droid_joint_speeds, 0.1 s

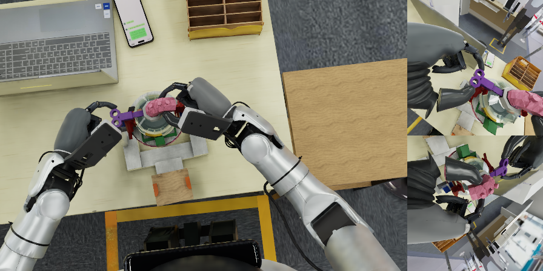R joints -26 -9 39 -81 14 8 -3, 404 5 283, 2 96 -27, 100 -1 3, 25, tips 66 97 113, 67 125 144, 46 91 76, 21 106 83, 1 113 79. L joints -11 16 -32 -102 -20 -3 22, 387 113 258, 18 -77 -61, -98 -22 -1, 30, tips 58 -112 95, 60 -154 127, 32 -104 59, 13 -114 66, -8 -116 61. Camera 140 -43 1233, 20 -2 -98, -12 -99 0

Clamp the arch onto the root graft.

[0.00, 0.00, 0.00, 0.00, 0.00, 0.00, 0.00, 1.00, 0.000, 0.000, 0.000, 0.000, 0.000, 0.000, 0.000, 0.000, 0.000, 0.000, 0.000, 0.000, 0.000, 0.000, 0.000, 0.00, -0.07, -0.05, -0.03, -0.15, 0.07, 0.08, 1.00, 0.000, 0.000, 0.000, 0.000, 0.000, 0.000, 0.000, 0.000, 0.000, 0.000, 0.000, 0.000, 0.000, 0.000, 0.000]
